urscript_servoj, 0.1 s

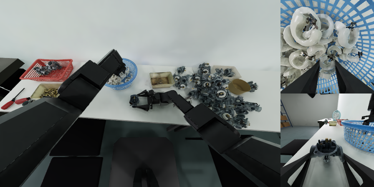R joints -23 13 37 -61 7 62 -29, 472 42 35, -2 99 -11, 100 2 1, 80. L joints 52 -8 -41 44 68 62 -60, 696 170 43, 13 -13 -98, 70 -69 18, 40. Torso joints 60. Base. Camera 217 26 557, 51 0 -86, -1 -100 0
servoj([-0.3993, 0.2245, 0.6473, -1.0698, 0.1263, 1.0745, -0.5006]) # right
rq_move(52) # right
servoj([0.8992, -0.1442, -0.7237, 0.7694, 1.1794, 1.0809, -1.0394]) # left
rq_move(154) # left
set_torso([0.060])
set_base([0.000, 0.000, 0.0000])

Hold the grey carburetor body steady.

rq_move(68) # right
servoj([0.8992, -0.1442, -0.7237, 0.7694, 1.1801, 1.0795, -1.0394]) # left
rq_move(171) # left
